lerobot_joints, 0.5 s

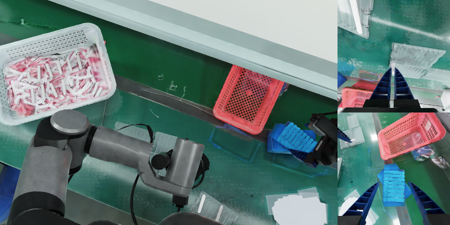R joints -46 -43 19 -54 98 -76 11, 480 -226 96, 16 57 -81, 96 -27 0, 85. L joints -53 33 -74 -107 -146 -84 -10, 320 57 31, 25 2 -97, -26 96 -5, 7. Camera 109 32 1129, 28 11 -95, 36 -93 0
{"right_j1.pos": -45.6, "right_j2.pos": -42.6, "right_j3.pos": 18.6, "right_j4.pos": -53.6, "right_j5.pos": 97.8, "right_j6.pos": -76.3, "right_j7.pos": 10.9, "right_grip.pos": 83, "left_j1.pos": -52.8, "left_j2.pos": 33.1, "left_j3.pos": -74.0, "left_j4.pos": -106.6, "left_j5.pos": -145.6, "left_j6.pos": -84.1, "left_j7.pos": -10.0, "left_grip.pos": 7}

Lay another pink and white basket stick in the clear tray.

{"right_j1.pos": -45.6, "right_j2.pos": -42.6, "right_j3.pos": 18.6, "right_j4.pos": -53.6, "right_j5.pos": 97.8, "right_j6.pos": -76.3, "right_j7.pos": 10.9, "right_grip.pos": 84, "left_j1.pos": -56.2, "left_j2.pos": 17.4, "left_j3.pos": -89.6, "left_j4.pos": -112.4, "left_j5.pos": -154.7, "left_j6.pos": -85.9, "left_j7.pos": -21.5, "left_grip.pos": 3}
